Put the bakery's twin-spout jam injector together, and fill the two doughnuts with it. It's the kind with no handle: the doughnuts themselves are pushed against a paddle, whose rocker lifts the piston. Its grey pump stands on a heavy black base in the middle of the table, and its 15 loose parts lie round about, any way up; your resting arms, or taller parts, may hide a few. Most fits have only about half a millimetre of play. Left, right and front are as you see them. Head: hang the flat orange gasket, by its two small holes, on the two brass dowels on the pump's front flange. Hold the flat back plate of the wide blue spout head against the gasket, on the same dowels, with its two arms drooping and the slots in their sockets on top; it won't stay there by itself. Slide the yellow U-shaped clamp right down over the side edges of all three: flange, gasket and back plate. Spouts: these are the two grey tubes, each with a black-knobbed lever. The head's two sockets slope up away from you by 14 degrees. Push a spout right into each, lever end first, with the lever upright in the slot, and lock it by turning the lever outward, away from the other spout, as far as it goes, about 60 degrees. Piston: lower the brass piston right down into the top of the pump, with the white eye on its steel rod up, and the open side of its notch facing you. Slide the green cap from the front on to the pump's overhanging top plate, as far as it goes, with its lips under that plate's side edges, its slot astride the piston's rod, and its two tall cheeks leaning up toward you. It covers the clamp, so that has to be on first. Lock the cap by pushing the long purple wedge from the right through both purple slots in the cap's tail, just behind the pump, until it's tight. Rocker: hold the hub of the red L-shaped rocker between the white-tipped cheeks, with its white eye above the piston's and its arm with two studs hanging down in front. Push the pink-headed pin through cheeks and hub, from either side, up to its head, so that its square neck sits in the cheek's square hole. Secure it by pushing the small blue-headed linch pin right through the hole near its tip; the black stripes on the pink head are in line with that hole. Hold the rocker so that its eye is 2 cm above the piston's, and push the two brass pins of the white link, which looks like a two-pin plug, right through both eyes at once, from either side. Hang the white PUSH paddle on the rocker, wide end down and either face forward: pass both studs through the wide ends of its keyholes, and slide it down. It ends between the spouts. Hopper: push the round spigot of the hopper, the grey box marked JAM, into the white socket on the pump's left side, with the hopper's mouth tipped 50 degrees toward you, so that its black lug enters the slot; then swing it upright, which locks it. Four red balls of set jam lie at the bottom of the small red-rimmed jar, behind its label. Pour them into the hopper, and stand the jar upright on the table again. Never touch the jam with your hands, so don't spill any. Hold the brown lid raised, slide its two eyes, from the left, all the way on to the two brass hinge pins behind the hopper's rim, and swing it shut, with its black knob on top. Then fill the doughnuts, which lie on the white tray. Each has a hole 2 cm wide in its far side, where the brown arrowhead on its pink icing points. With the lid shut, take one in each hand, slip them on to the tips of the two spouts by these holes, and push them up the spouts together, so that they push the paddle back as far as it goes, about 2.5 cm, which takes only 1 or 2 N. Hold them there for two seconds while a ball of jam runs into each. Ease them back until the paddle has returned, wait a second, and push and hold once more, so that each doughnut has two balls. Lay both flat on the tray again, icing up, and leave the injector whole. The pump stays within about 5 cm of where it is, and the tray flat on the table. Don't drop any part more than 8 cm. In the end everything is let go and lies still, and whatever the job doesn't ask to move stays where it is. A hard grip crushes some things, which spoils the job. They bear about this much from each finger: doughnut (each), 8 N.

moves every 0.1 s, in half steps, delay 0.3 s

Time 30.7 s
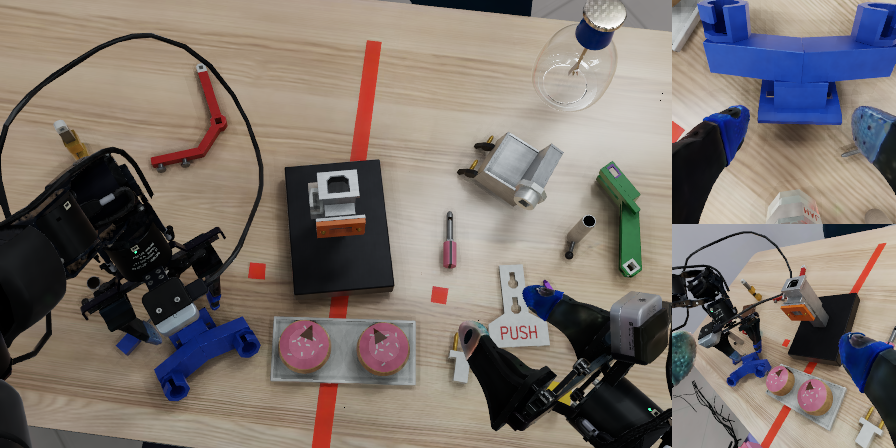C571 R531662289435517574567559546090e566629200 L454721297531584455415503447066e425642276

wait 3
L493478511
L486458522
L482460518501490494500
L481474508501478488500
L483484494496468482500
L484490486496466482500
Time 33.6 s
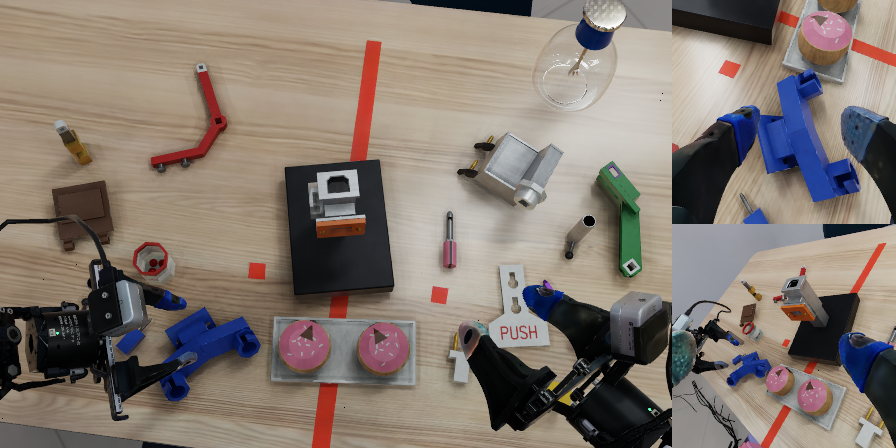C571 R531662289435517574567559546090e566629200 L455708291583551522529494405053e403637247

L501500492481468492500
L501500492479468492500e493488493
L499498494479468492500e493486495
L497500492479468494500
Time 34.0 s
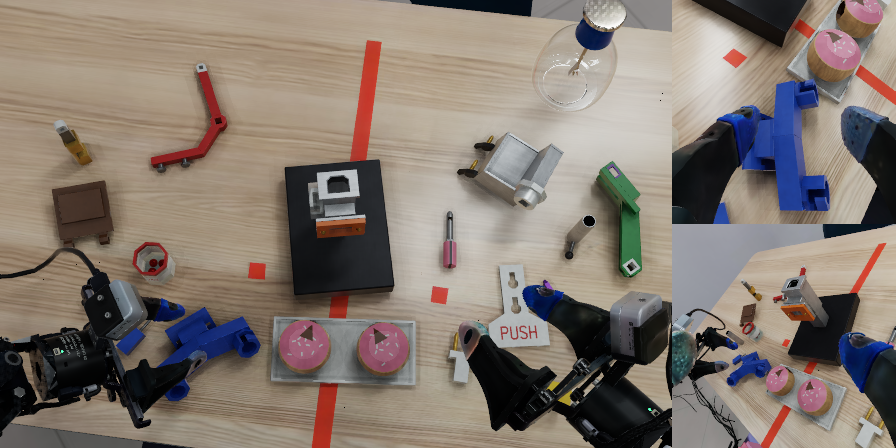C571 R531662289435517574567559546090e566629200 L456708290579549536551479416053e402636243

L495500493479468494500
L494502487479470492500
L491500491479468492500
L491500491479468492500
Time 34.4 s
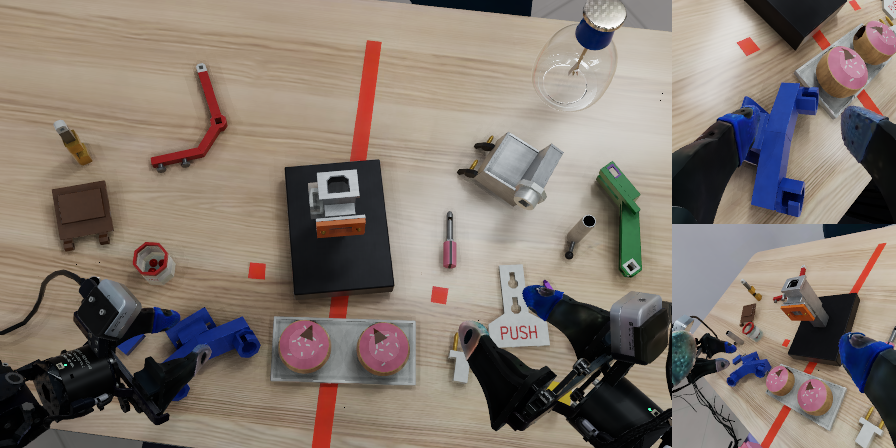C571 R531662289435517574567559546090e566629200 L456708288572551548568466435053e401634241

L491500491479468490500
L489500491479468492500
L485498490479468492500
L484498488479468490500
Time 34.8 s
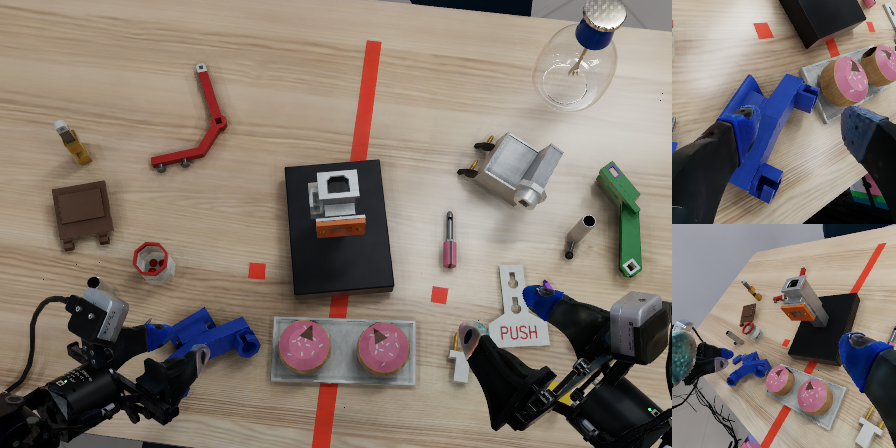C571 R531662289435517574567559546090e566629200 L455708286563555556578453458053e400633239

L482500486479468492500
L483498488479468492500e499492470
L482498486479470492500e509502437
L484502480477468491500
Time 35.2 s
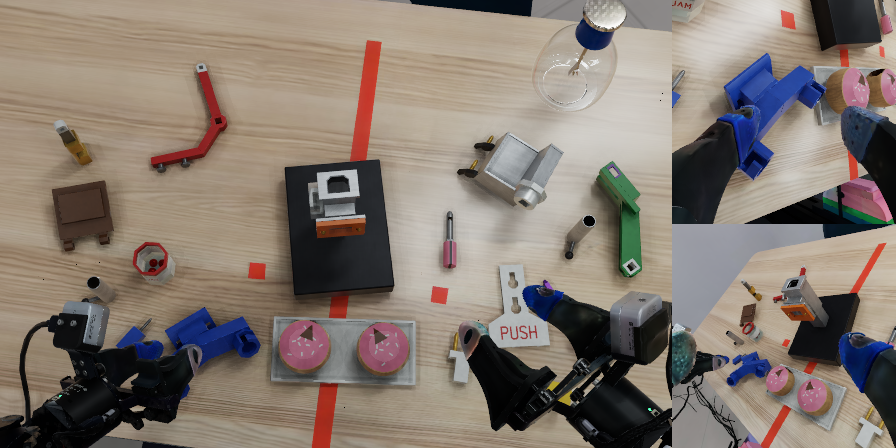C571 R531662289435517574567559546090e566629200 L453709283552560560582444485053e399631236

L486506469472466487500
L488506469474466487500
L489506473477464489500
L491508471476466487500
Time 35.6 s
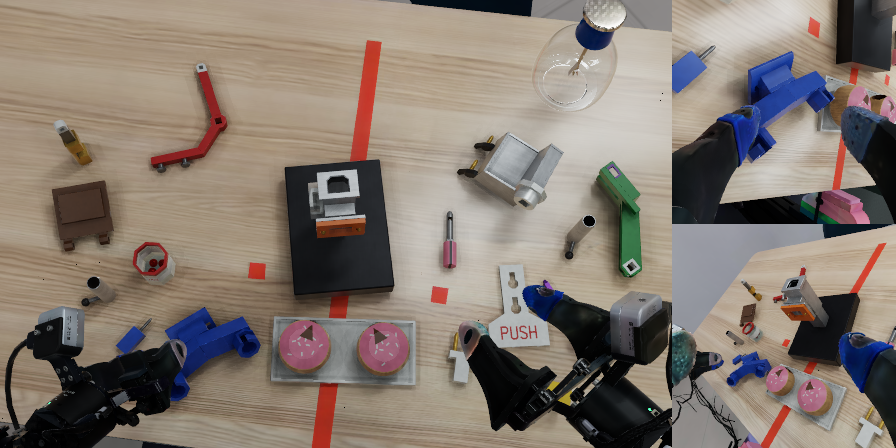C571 R531662289435517574567559546090e566629200 L450708281542567561579440510053e402632226

L495508476478466486500e567522432
L495512478478464486500
L504512481480464486500
L504514481478466486500
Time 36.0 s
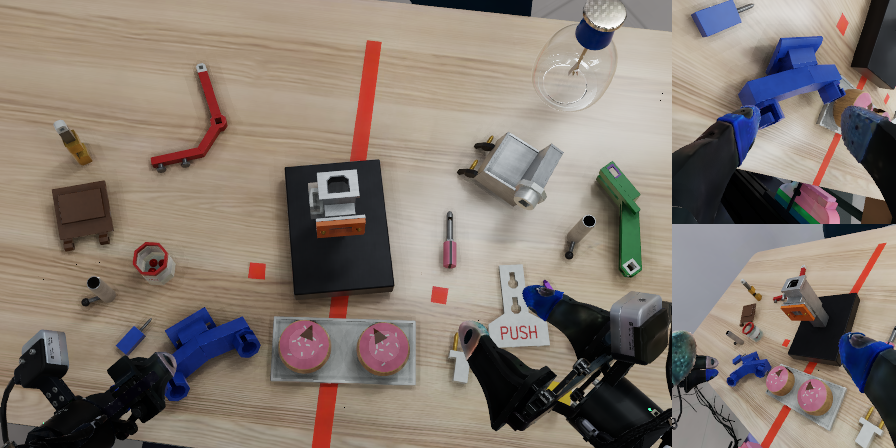C571 R531662289435517574567559546090e566629200 L448709275534574558569439538053e411635211

L510514485480468484500
L511514491482470484500
L509508495491482489500
L505504509500492496500
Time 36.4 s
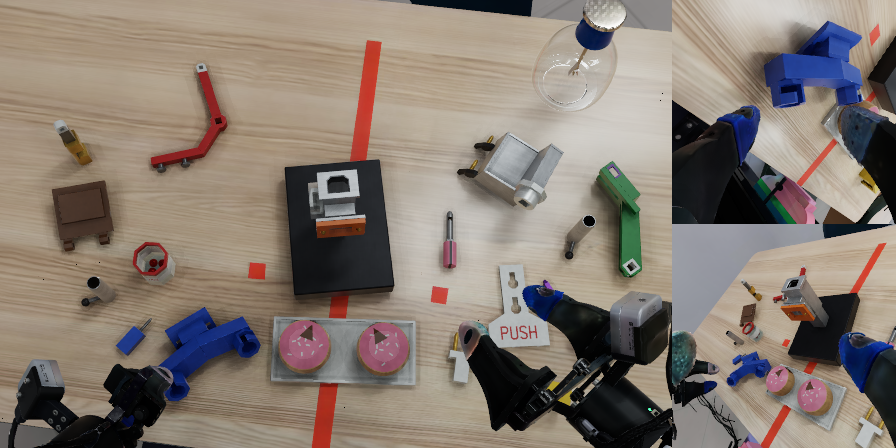C571 R531662289435517574567559546090e566629200 L449712270527581552553442562053e422639203

L503510510e538520500
L503512512e544524501
L506510513
L506510513
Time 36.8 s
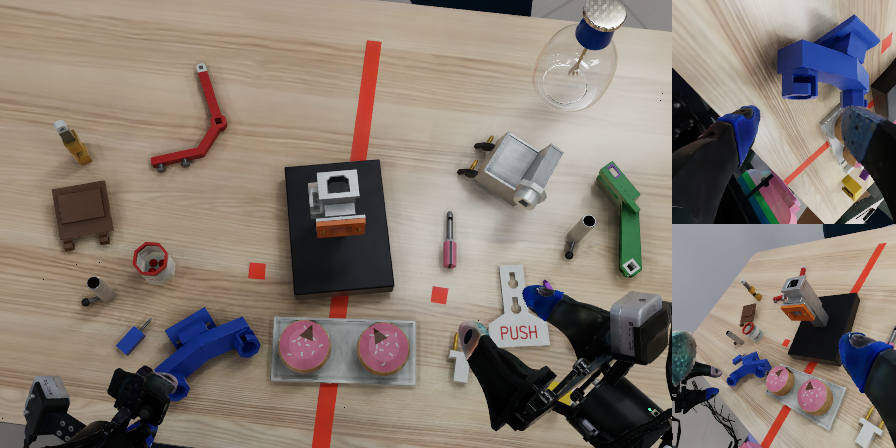C571 R531662289435517574567559546090e566629200 L451714269527583549543444571053e429642201

L503506510
L501504506e530512501
L501502506e534512500
L499502506
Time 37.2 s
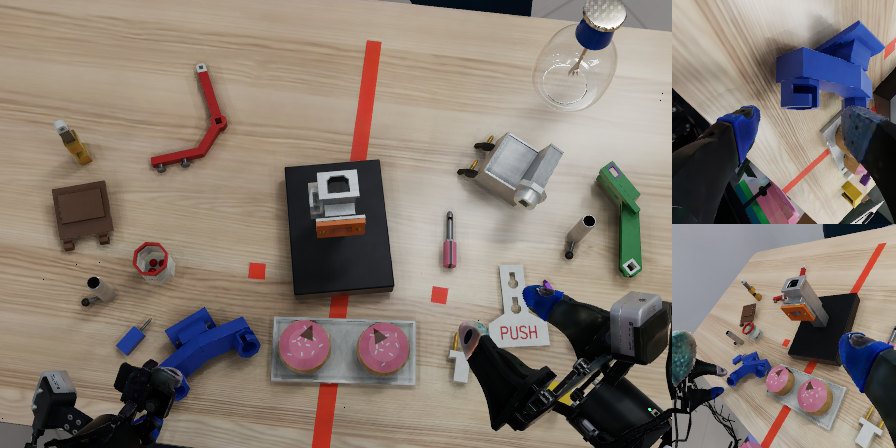C571 R531662289435517574567559546090e566629200 L452716271526583550542444571053e435645201

L501502506
hold
hold
L498498502
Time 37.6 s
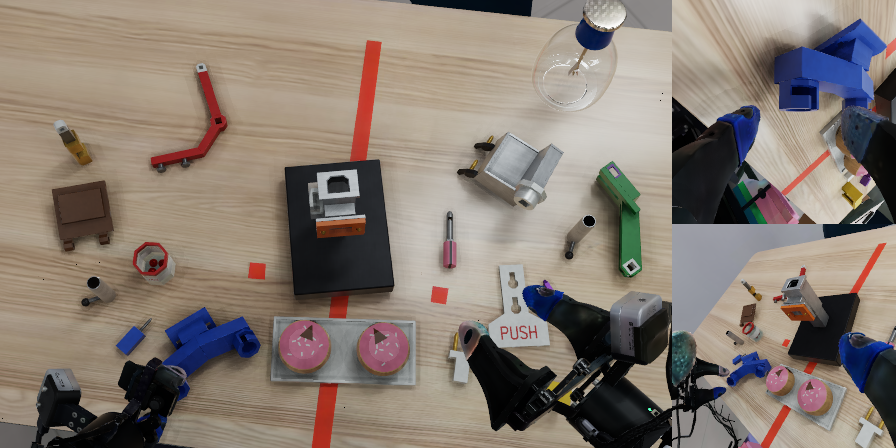C571 R531662289435517574567559546090e566629200 L453717271527583550542444571053e438647202

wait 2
L499504506
L501510508
L503512508
L503510508
L503506506
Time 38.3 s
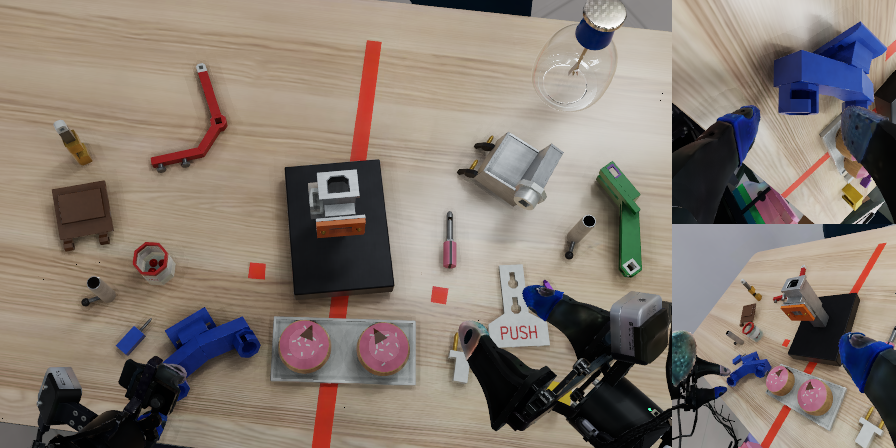C571 R531662289435517574567559546090e566629200 L453718272526583550542444571053e439647202

L502504504
L502502500502500500460e512504501
L502502500502500500460e512502499
L500502498498500500474
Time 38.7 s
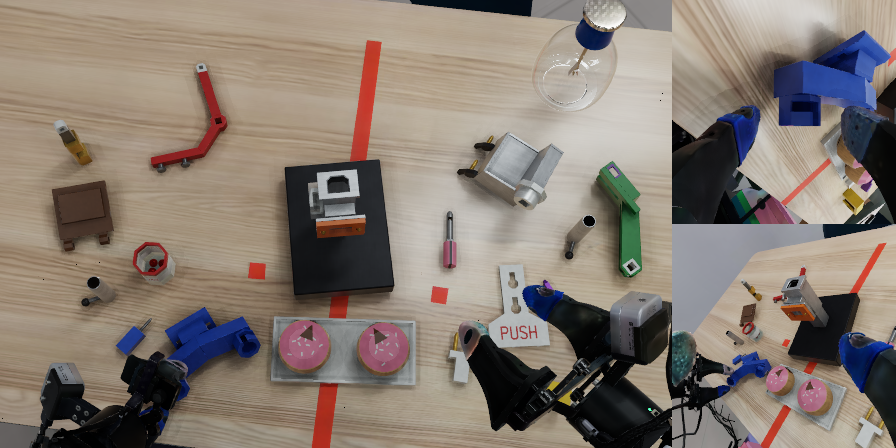C571 R531662289435517574567559546090e566629200 L453719273526583550542444571053e439649204

L500502500498500500487
L500500500500500500487
L498500498500500500487
L498484498
